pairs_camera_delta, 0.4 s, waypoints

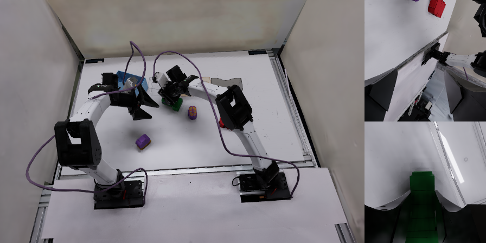R -73 -112 1100, -58 14 80, 41 -81 43, 32. L -129 -48 895, 82 7 57, 49 -59 -64, 72. Camera 936, -2 -48 -88

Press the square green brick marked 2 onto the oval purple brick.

R: position x=+6 y=-1 z=-9 rotation rx=+0.1 ry=-0.2 rz=+0.0 grip=-15 | L: position x=+26 y=-3 z=+37 rotation rx=+0.1 ry=+0.0 rz=+0.1 grip=+1
